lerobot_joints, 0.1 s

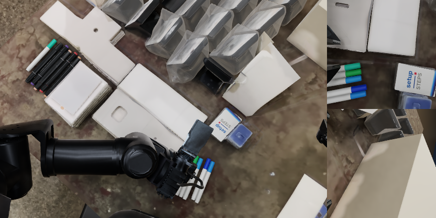R joints 11 -9 -15 -116 8 47 36, 457 -334 200, 78 20 -59, 25 -97 0, 107. L joints -18 25 -69 -102 98 34 77, 236 3 73, 19 -3 -98, -22 -98 -1, 31. Camera 189 33 1093, 16 6 -99, 34 -94 0
{"right_j1.pos": 10.9, "right_j2.pos": -9.5, "right_j3.pos": -15.3, "right_j4.pos": -115.6, "right_j5.pos": 8.4, "right_j6.pos": 46.8, "right_j7.pos": 35.6, "right_grip.pos": 100, "left_j1.pos": -18.0, "left_j2.pos": 24.6, "left_j3.pos": -69.0, "left_j4.pos": -101.6, "left_j5.pos": 97.8, "left_j6.pos": 33.9, "left_j7.pos": 76.6, "left_grip.pos": 29}

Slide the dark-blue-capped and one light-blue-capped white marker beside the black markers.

{"right_j1.pos": 10.9, "right_j2.pos": -9.5, "right_j3.pos": -15.3, "right_j4.pos": -115.6, "right_j5.pos": 8.4, "right_j6.pos": 46.8, "right_j7.pos": 35.6, "right_grip.pos": 100, "left_j1.pos": -16.9, "left_j2.pos": 18.6, "left_j3.pos": -69.4, "left_j4.pos": -96.9, "left_j5.pos": 98.4, "left_j6.pos": 31.2, "left_j7.pos": 79.3, "left_grip.pos": 30}
